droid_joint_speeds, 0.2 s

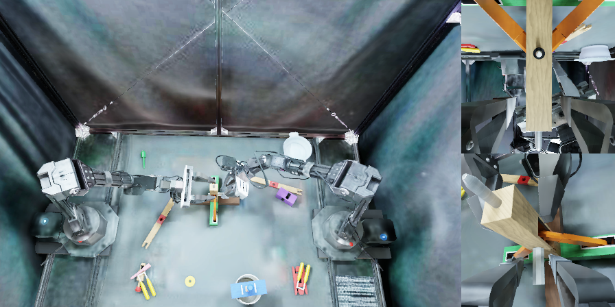R joints -32 11 26 63 41 -68, 127 -26 104, -29 67 -68, 92 1 -38, 23. L joints 27 8 46 -140 42 -23, 122 14 146, 0 -96 -30, 100 0 -1, 50. Camera -253 -18 1228, 43 -3 -90, 1 -100 3

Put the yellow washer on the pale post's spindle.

[-0.05, -0.08, 0.03, -0.05, 0.05, 0.03, 0.61, 0.05, -0.08, 0.07, 0.04, 0.03, -0.02, 0.18]
